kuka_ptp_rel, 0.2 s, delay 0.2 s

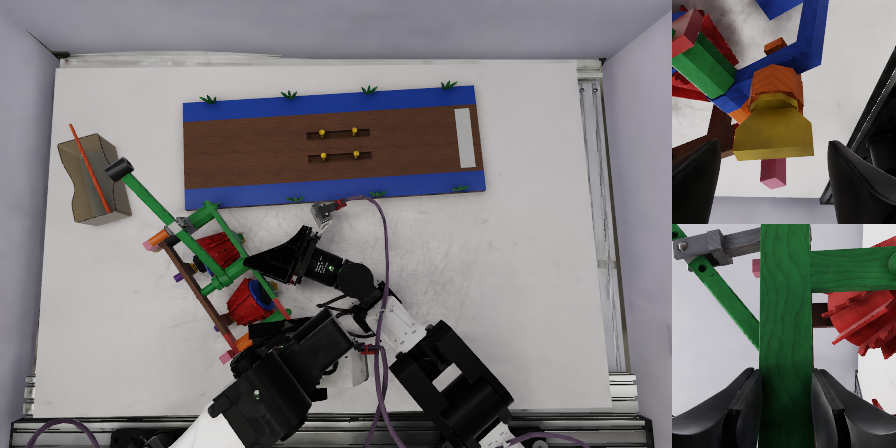R joints 40 135 62 76 -27 97, 344 130 101, 38 92 6, -7 9 -99, 28. L joints -51 101 97 -85 1 32, 193 90 169, -1 -1 -100, -99 -11 1, 57. Camera 310 -6 841, 13 -1 -99, 0 -100 1

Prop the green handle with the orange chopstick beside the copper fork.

R: GRIP(0.3)
L: PTP_REL {A1 0.63, A2 0.28, A3 4.01, A4 -3.56, A5 0.03, A6 -0.39}
L: GRIP(57.7)
